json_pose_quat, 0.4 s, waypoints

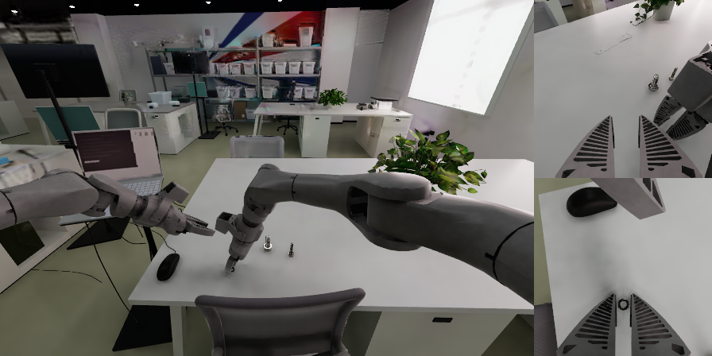R 569 156 17, 12 34 -93, 94 -34 0, 23. L 622 235 138, 47 -53 -70, -75 -66 0, 43. Base. Camera 43 25 630, 89 0 -45, 0 -100 0
{"right": {"position": [0.569, 0.156, 0.017], "rotation": [0.105, -0.805, -0.564, -0.150], "gripper": 0.023}, "left": {"position": [0.622, 0.235, 0.138], "rotation": [0.158, 0.840, -0.382, 0.351], "gripper": 0.043}, "base": [0.000, 0.000, 0.000]}

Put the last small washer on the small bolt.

{"right": {"gripper": 0.016}, "left": {"position": [0.622, 0.235, 0.139], "gripper": 0.044}}
